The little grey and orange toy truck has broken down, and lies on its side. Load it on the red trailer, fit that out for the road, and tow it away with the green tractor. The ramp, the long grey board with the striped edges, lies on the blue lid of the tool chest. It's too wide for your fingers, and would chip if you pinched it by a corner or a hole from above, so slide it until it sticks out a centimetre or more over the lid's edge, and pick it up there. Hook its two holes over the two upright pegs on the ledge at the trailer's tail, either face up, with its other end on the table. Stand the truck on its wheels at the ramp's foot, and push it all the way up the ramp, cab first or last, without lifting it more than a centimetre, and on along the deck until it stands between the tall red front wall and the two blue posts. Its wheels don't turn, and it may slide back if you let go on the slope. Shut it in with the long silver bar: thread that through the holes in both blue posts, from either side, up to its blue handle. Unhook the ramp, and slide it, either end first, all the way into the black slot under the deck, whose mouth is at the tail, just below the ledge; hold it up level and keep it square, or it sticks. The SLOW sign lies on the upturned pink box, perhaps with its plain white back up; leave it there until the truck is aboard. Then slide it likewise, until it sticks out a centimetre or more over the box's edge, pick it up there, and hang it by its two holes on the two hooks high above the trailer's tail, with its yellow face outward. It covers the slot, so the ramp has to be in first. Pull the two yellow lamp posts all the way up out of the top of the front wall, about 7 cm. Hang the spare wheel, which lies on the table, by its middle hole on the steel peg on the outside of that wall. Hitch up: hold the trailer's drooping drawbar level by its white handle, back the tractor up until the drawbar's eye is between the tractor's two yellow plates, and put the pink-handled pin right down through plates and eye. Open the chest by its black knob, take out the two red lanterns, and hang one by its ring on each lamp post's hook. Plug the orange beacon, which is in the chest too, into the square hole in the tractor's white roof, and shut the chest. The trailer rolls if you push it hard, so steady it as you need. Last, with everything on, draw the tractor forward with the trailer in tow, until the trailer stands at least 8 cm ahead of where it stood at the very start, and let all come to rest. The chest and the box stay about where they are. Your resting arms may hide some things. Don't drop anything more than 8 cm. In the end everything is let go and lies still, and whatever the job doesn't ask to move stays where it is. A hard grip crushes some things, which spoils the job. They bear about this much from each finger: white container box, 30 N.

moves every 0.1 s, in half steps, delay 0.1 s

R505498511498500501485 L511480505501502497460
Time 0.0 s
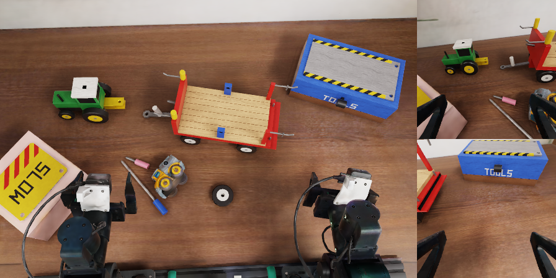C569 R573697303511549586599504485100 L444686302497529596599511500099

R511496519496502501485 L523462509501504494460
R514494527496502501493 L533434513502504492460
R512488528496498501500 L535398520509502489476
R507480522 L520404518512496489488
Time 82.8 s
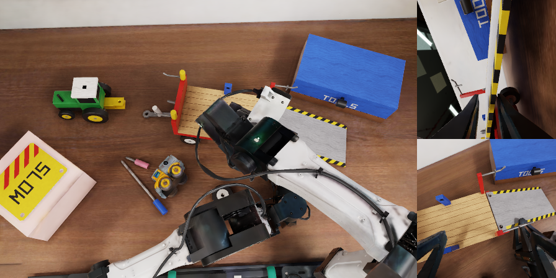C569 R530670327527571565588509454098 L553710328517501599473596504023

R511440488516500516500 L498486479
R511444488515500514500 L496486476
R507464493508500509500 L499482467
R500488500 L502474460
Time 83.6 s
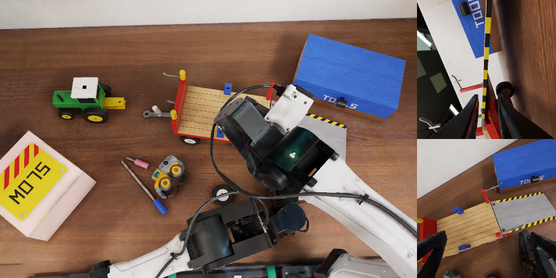C569 R532661325521567571587521455098 L552711321517502599470595503023

R495502503 L529382468500502490500
R495502503 L527374469501502487500
R495500503 L501390484499508477540
R495498503 L477408499494512470540
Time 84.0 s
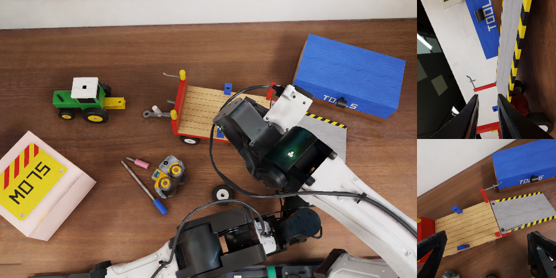C569 R532661325522568570587519454098 L555699317518503598472596502045

R497496502 L452436508485514467540
R498496501 L444452514480514463534
L446458513476506458522
L456462506476502458506
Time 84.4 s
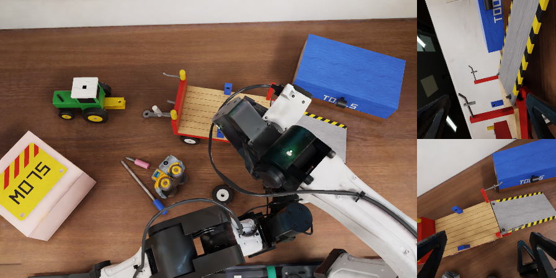C569 R532661326522568570587519455098 L545695318521511597480598493096

L464466498477500460500
L464468498478498461500
L463470499481494465500
L463470499481492465500
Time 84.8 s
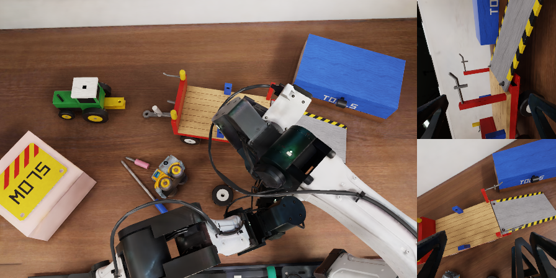C569 R532661326521568570587520455098 L540695318521520596490598481097

L462472497480492467500
L462472497480492467500
L461474495479492466500
L461476495477490467500
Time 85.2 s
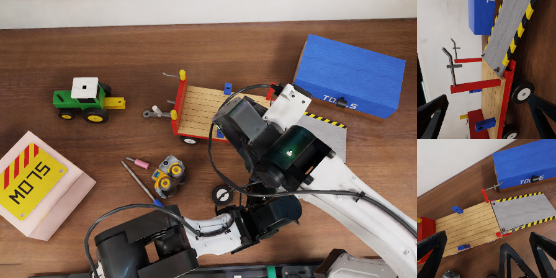C569 R532661326521568570587520455098 L532696317517531594502595468097

L458478495476490465500
L456476496475488464500
L452478494472488463500
L451482492472488463500
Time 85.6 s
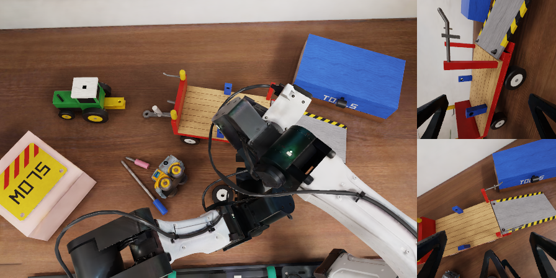C569 R532661326521568570587520455098 L524696316514543589513589456097

L448484492468486461500
L444488490467486462500
L442490489465486459500
L441490487462486458500
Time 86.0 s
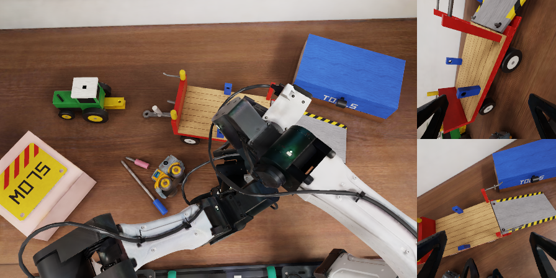C569 R532661326521568570587520455098 L515696315512554583527579445097

L438494484460486459500
L442496482460486459500
L446498481461488461500
L448498480461488461500
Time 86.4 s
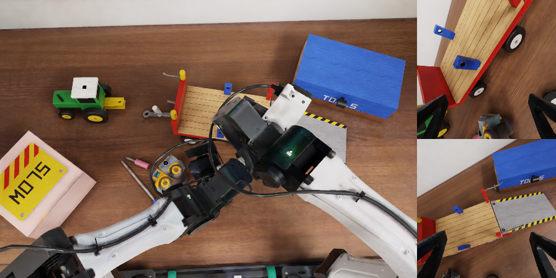C569 R532661326521568570587520455098 L502697314513570571547558434097

L451498478462490463500
L455498477464492464500
L457500476465494466500
L457500476466494468500
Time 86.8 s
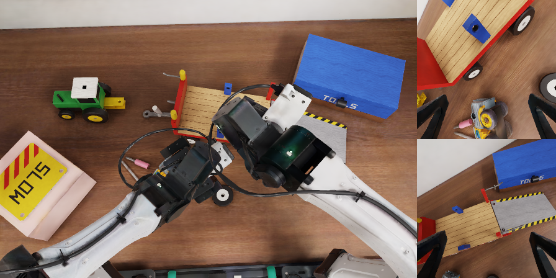C569 R532661326521568570587520455098 L492698314517579559560539431097

L459500475467496469500
L460498477469496468500
L461496475469496468500
L464492476470498467500
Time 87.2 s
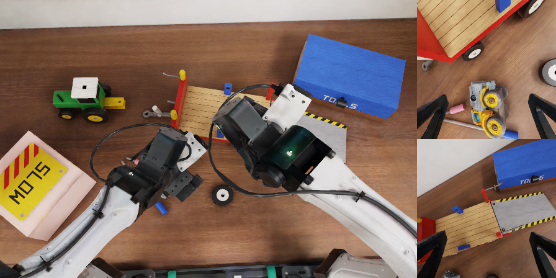C569 R532661326521568570587520455098 L480700312522587543573515433097

L486486483482504474500
L492480488488506475500
L490478490489506476500
L484478494488504479500
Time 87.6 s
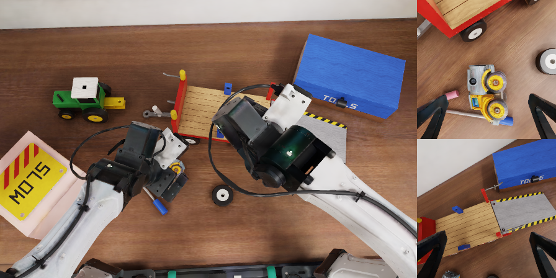C569 R532661326521568570587520455098 L474702308529590532577498437097

L498474501496508483500
L503472505499508484500
L501474504500508486500
L496476505498506487500
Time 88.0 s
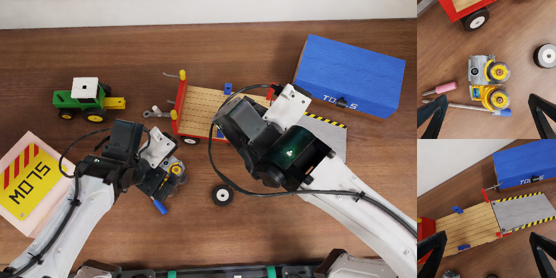C569 R532661326521568570587520455098 L471702307533591527578490438097

L496476505498506487500
L497474507500506486500
L496474508500506486500
L500474507502506489500
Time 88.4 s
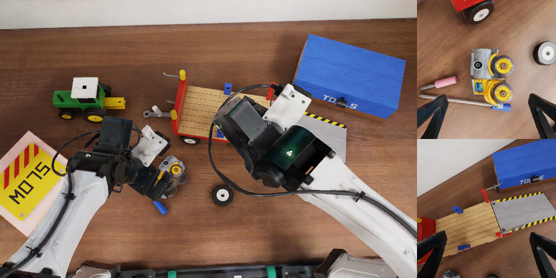C569 R532661326521568570587520455098 L468703307536591522579483441097

L506476508506508491500
L510474508507508493500
L508474509507508493500
L508476509507508493500
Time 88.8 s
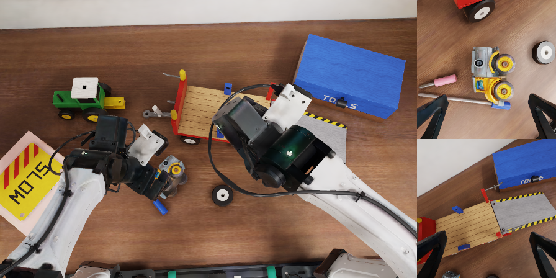C569 R532661326521568570587520455098 L468702307537590521579481442097

L508476509508508494500
L507480507507506495500
L505486504505504497500
L502490503
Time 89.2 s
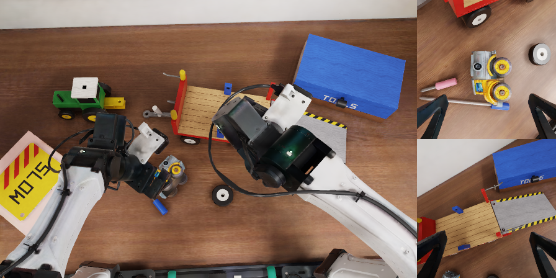C569 R532661326521568570587520455098 L469700308540589521577480439097

L501492502
L501494502
L500494500
L500498500
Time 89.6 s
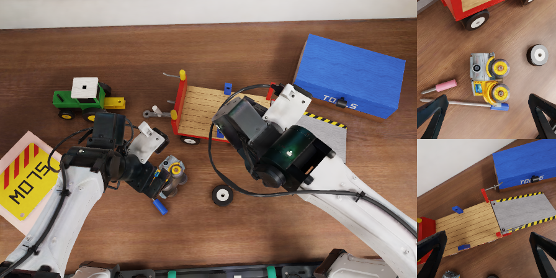C569 R532661326521568570587520455098 L469700308541589522576480438097

hold
hold
hold
L508518504
L516536506
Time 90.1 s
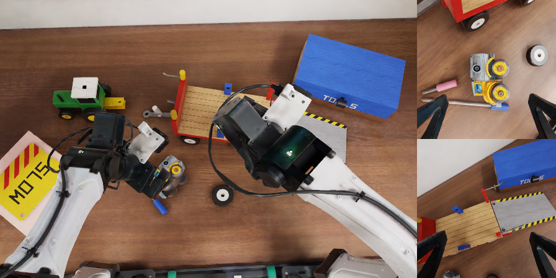C569 R532661326521568570587520455098 L469699308541588523576481438097

L526558506
L530580491488498501500
L520578479483498504500
L513570479483496504500
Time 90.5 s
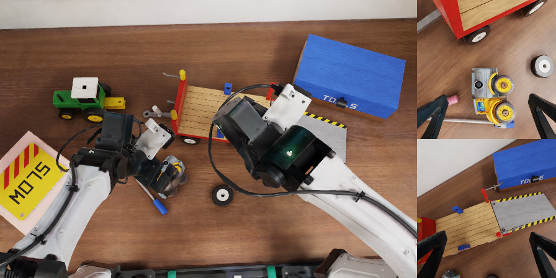C569 R532661326521568570587520455098 L473703313543586527575483436097

L510564483489496505500
L512564482489498505500
L507556478486498505500
L504552478486498505500
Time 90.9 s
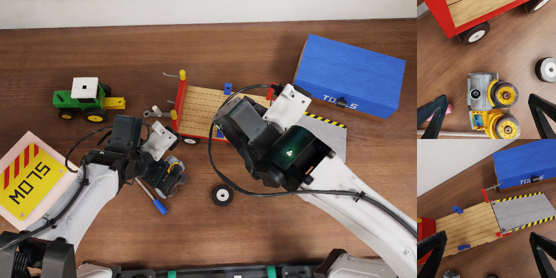C569 R532661326521568570587520455098 L476709314543586527575482437097

L504550481489498505500
L505550479489498505500
L506550477487498506500
L504550478487498506500
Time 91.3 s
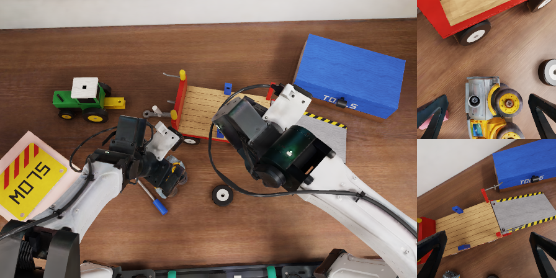C569 R532661326521568570587520455098 L477711314543586526576482437097

L501548477489498505500
L499544477489498505500
L498538472489498505500
L498536475490498507500
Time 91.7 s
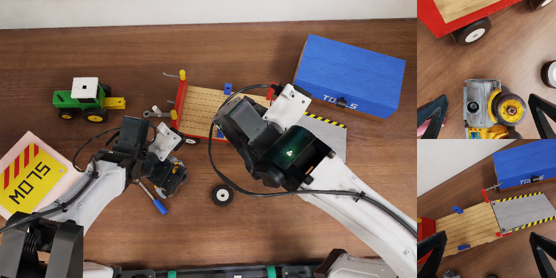C569 R532661326521568570587520455098 L478713315543586526576481437097

L498534475490498507500
L498534475490498507495
L498532475489500505495
L496526481491500504493
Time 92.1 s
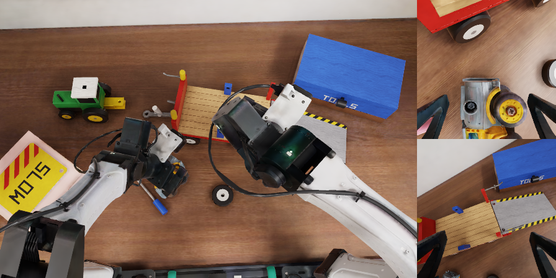C569 R532661326521568570587520455098 L478715314542587525576481438093

L498516489495500503493
L498508494498500501493
L501504497500500500493
L500500500500500500493
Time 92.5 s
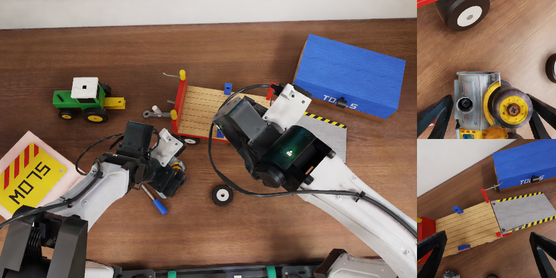C569 R532661326521568570587520455098 L477717312541589522576481439082

L500500500500500500493
L500500500500500500493
L500500500500500500493
L500498500500500500493
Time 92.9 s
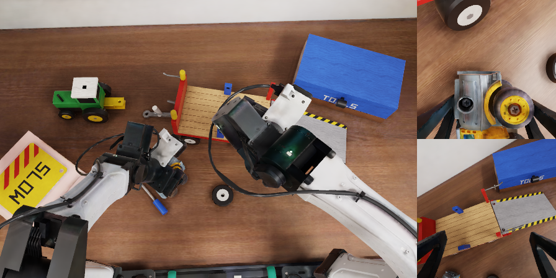C569 R532661326521568570587520455098 L477718312540589523577481439073

L500500500500500500493
L501498502500500500495
L500500500500500500495
L501498502500500500506
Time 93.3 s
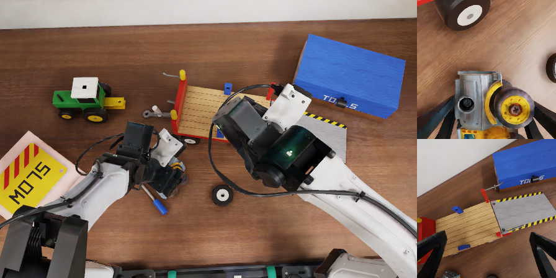C569 R532661326521568570587520455098 L477718312540589523577481439072

hold
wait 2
R523498509500510510481 L501478502
R546498517501520519481 L500460500
R567498524501528530491 L506440505504502499500
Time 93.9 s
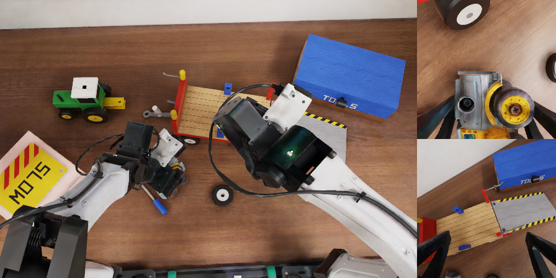C569 R534660327521568571585523452080 L477717309540590519577479439072

R580504525499534534500 L512424518513504498500
R582518521495534535500 L532422529529514500500
R578528522490532536500 L544430528536522502500
R574532520490532538500 L553444522541530506500
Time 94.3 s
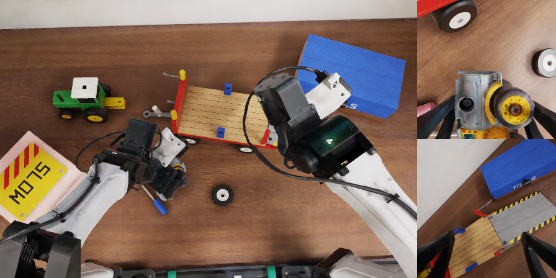C569 R546657332523568570570538440080 L479711309539590520574482436072

R572530521491530540500 L557448527544534508500
R568524521494530541500 L557448527547536509500
R566520523494530541500 L555450523546536510500
R565516524495530542500 L553450522547536509500
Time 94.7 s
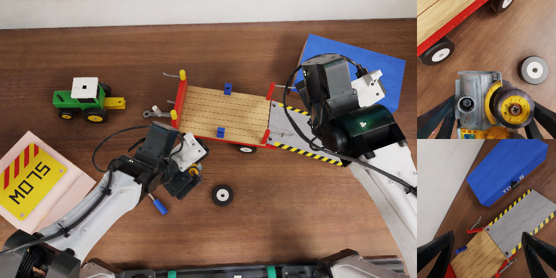C569 R561658336523573564549548427080 L489707309540587528562497421072

R565510531499532544500 L555450520547536509500
R565512535499532544500 L555450520547536512500
R564516536497530546500 L554452519547536512500
R564514536497530546500 L555450520547536512500
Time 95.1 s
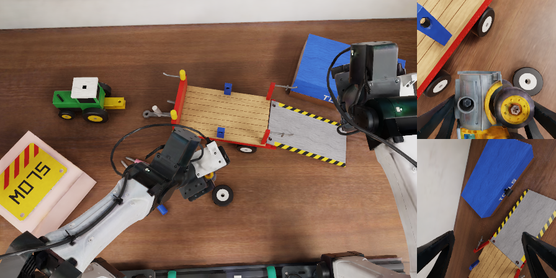C569 R576658340521577560521557420080 L500704310542583537542518411072

R564514536497530546500 L558450521548536511500
R560516534496530544500 L570452520548536511500
R557516531498528543500 L577456520547536509500
R533516523498518533500 L583466518542530508500
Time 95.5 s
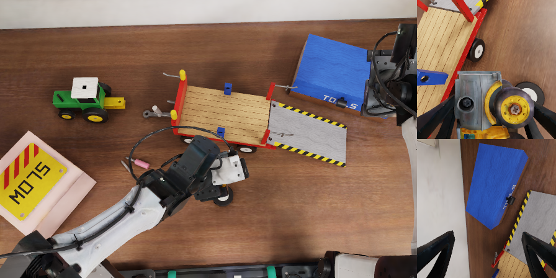C569 R588657345517580557495559419080 L511700310548576544522538410072

R511516512497508524500 L586472516538524506500
R496516508496502515500 L588474515534520504500
R497516507495502511500 L589476514531516503500
R502518506494502509500 L589476514530514501500
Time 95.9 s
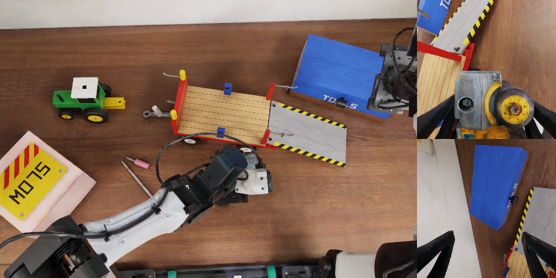C569 R589657346514581558489559420080 L523701309551572547510550414072

R501520504496502508500 L592476515530512499500
R502516503496502505500 L563474518523506499500
R501508502 L562476516522506497500
R503508501 L575474517524508496500
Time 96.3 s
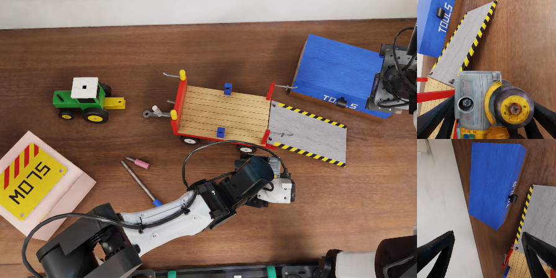C569 R589659347512582556486557419080 L536702308554567550503559419072

R502506499 L591476513527510496500
L595478508527512496500
L593476509527512496500
L590476511527510496500
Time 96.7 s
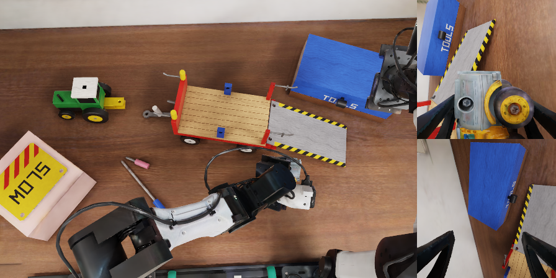C569 R589659347512582556486557419080 L550704307559562552497566425072

L590476511528510498500
L592476510528512498500
L589476510527512496500
L591476508527512496500
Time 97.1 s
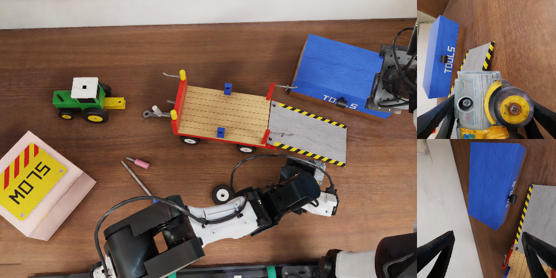C569 R589659347512582556486557419080 L564705306563556554492573432072

L592478507527512496500
L581476508524510496500
L581476508525510498500
L586474509527510496500
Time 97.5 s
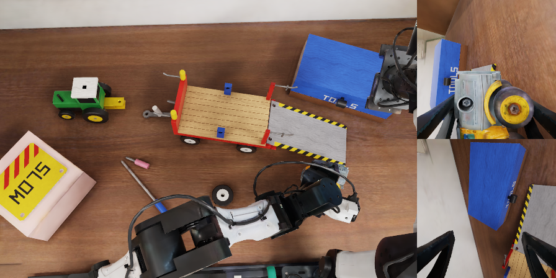C569 R589659347512582556486557419080 L577706305566552554487579440072

L572472509523508494500
L572476506522508497500
L578478507524508496500
L589476507525510495500
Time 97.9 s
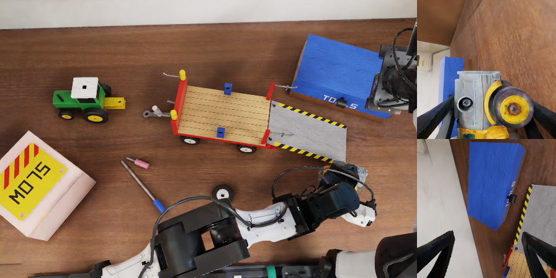C569 R589660347511582555486557419080 L589707305570546554485584448072

L582482502524512496500
L558478504519508496500
L549478508518506498500
L550478509517504496500
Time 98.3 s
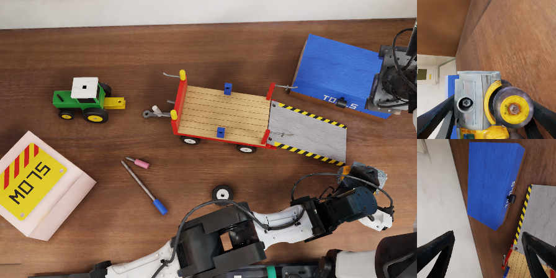C569 R589660347511582555486557419080 L599708304573542553482588456072

L542480508514504495500
L528496505511502498500
L519502506509502499500
L518500509508500497500
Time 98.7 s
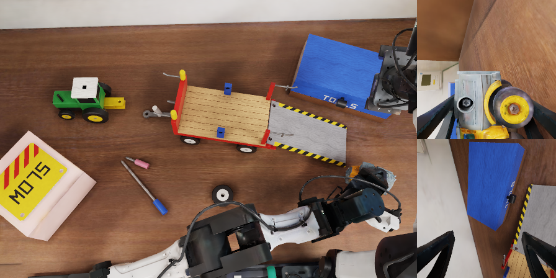C569 R589660347511582555486557419080 L603710303574541553481589459072

L517488510508500494500
L517482510507500493500
L514480510507500493500
L514484510507500493500
